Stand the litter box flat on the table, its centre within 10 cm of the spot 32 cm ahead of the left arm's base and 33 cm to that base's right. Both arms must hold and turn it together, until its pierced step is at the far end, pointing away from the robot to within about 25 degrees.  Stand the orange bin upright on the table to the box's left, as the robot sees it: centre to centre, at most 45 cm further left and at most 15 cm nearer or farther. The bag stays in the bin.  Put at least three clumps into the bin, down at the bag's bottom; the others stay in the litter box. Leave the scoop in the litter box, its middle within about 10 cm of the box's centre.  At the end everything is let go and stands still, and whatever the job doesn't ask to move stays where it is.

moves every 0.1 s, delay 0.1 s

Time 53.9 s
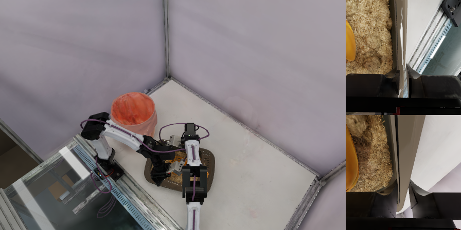C552 R530785415503593536514464592022 L483781357532584456483459410013

R486500506501470497500 L541505475500469500500
R484500504501469498500 L542505475500469500500
R482500503502469498500 L542506477501469501500
R480500501502469498500 L541506479501469501500
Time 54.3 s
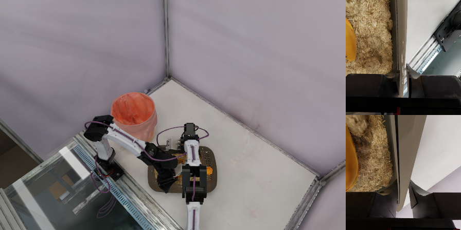C552 R525785417494593535489464593023 L495781348545582466508458409013

R477500500502470499500 L540507482501470501500
R475500499502471499500 L537507485501471501500
R480500499503477499507 L526507490501478502500
R480500498502480500500 L523508492501480502500
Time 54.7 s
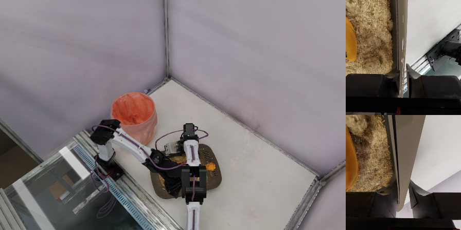C552 R520785416487594533468465588023 L506781343553582478528458414013

R481499497502482501500 L520508494501481502500
R480500497502483501500 L520508493501482503500
R483500497502486501500 L514508495501485503500
R483499497502488502500 L512509496502487503500
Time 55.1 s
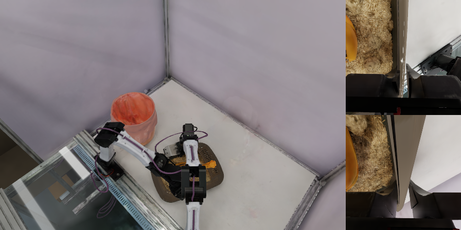C552 R517785415484594530458466584023 L512781341556582484539457419013

R483499498502489503500 L509509497502489503500
R482499498502490503500 L509509497502489503500
R482499498502490503500 L509509498503489503500
R481499498502490504500 L509509498503489503500
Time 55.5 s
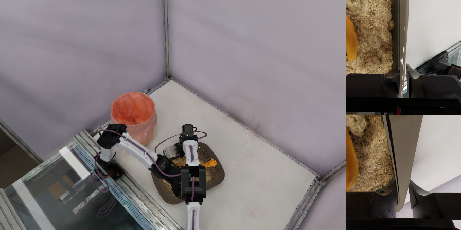C552 R516785415483594529454466582023 L515781340557581487544457421013

R480499498502490504500 L509509499503489503500
R481499498502491504500 L507509499503491503500
R483499499503493504500 L503509500503493503500
R484498500503494504500 L501509501503495503500
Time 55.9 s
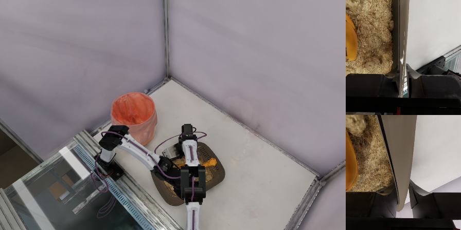C552 R514785414481594528451467580023 L517781339557581491549457424013

R485498500503495504500 L499510501503496503500
R485498501503495504500 L499509501503496503500
R485498501503495504529 L499509501503496503532
R486498501503495504529 L499509501503496503532
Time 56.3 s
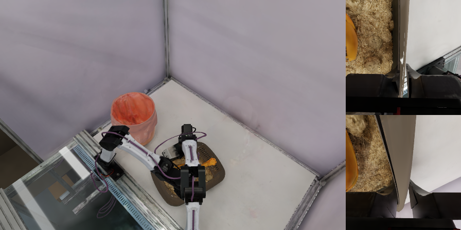C552 R514785414481594527450466580025 L518781339557582492551457425016

R489498501502497503523 L498510502503498503525
R495497500501498502500 L498511506503499503500
R500496499 L499508507502499502500
R502497499 L500503505
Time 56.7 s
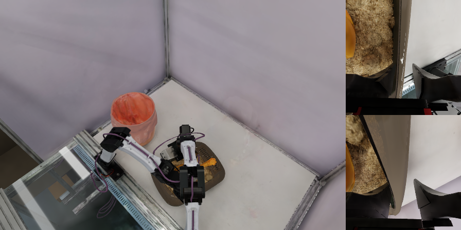C552 R510785414477593529447463577051 L517783338555583495553460426044

R502499498 L501500503
R503501498
R503503498
R502503498
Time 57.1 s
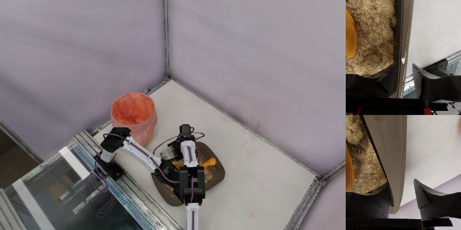C552 R510784414476593529447462576051 L517783338555583495554460426044

R502503498
R501503498
R502502498
R501502498
R501502499
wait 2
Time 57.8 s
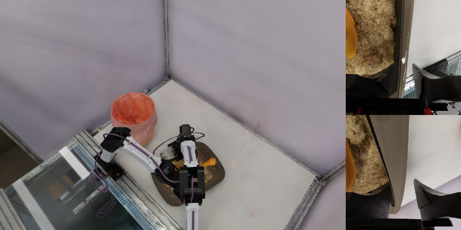C552 R510785414476593529447463576051 L517783339555583495554460425044

hold
hold
hold
hold
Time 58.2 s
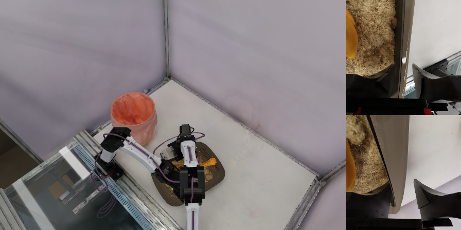C552 R510785414476593529447463576051 L517783339555583495554461425044

L499498499
R504495501501501501500 L499498499
R506489501502502501500
R512476502504505502500 L500498499
R518463502507507503500 L500498499
R518459503507507504500 L500498499
R521451505508510504500 L498494500500500499500
R520451506507512504500 L497490501501499498500
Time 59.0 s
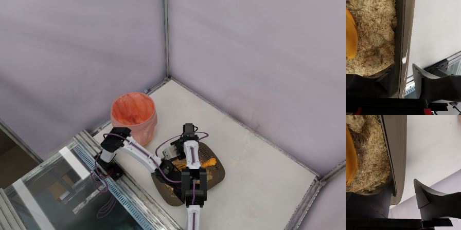C552 R515777414478591534451460577051 L517783339555583495554461425044

R518455507506513504500 L496488501
R525450509506518503500 L492473504503498495500
R533441514508523501500 L487461507506496493500
R540433516509528500500 L481457515509495495500
